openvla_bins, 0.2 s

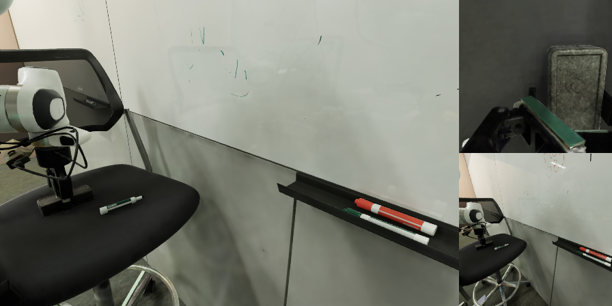R -452 134 723, -4 94 33, -70 -27 66, 66. Camera 301, 0 -93 -37

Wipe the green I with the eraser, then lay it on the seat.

128 128 128 128 128 128 188
